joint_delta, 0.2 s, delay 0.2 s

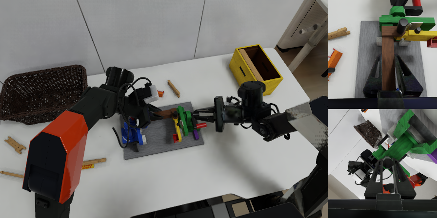R joints 11 111 -32 -42 50 106, 336 -137 82, 39 84 -37, -72 3 -69, 15. L joints -29 133 -104 34 -44 47, 361 -14 89, -3 -77 -64, -100 1 3, 20. Camera 43 44 671, 49 -11 -86, -22 -98 0

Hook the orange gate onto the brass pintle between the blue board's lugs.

R471470508536519476511 L518490480548492525515
